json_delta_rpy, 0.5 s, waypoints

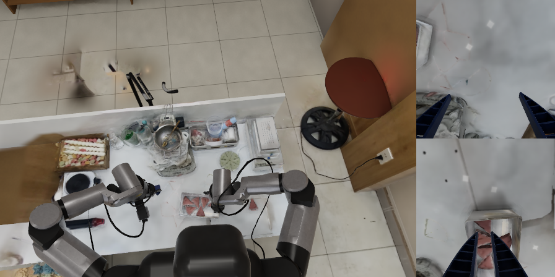R 299 -75 86, 0 0 -100, -99 17 0, 19. L 326 240 137, 0 0 -100, -28 96 0, 102. Camera 77 -20 1347, 39 -2 -92, -5 -100 0

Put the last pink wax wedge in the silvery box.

{"right": {"position": {"x": 8.4, "y": -134.2, "z": 8.3}, "rotation": {"roll": -0.4, "pitch": 0.1, "yaw": -57.9}, "grip": 0.28}, "left": {"position": {"x": -0.2, "y": 0.1, "z": 0.0}, "grip": 1.00}}
